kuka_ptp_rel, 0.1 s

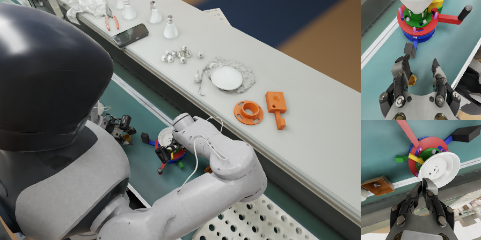R joints 29 -70 -46 -104 -85 -36 -5, 362 -43 164, 4 25 -97, 18 95 25, 0. L joints 166 69 -86 -123 -15 27 63, 247 161 110, 46 -64 -62, -82 -58 0, 51. Camera 64 -334 1065, 38 35 -85, 68 -74 0

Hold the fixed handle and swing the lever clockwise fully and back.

R: PTP_REL {A1 -0.82, A2 -2.40, A3 1.49, A4 1.84, A5 6.06, A6 -2.92, A7 4.19}
L: GRIP(52.3)
